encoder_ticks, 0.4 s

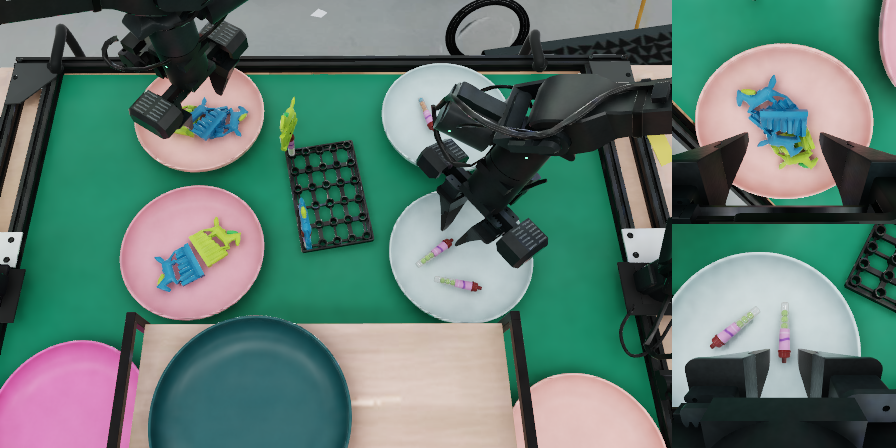R joints -24 89 50 -40 -20 121, 63 -177 52, -23 31 -92, 80 60 0, 24. L joints 43 115 90 -63 0 -105, 258 174 65, 1 -1 -100, -84 55 -2, 67. Camera -220 -14 749, 39 -1 -92, -1 -100 0
1777,3058,2615,1589,1825,3426,24,2533,3361,3073,1331,2047,855,67

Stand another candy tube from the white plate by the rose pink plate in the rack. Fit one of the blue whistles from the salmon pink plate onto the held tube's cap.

1782,3068,2607,1607,1826,3431,24,2533,3364,3057,1350,2048,857,68
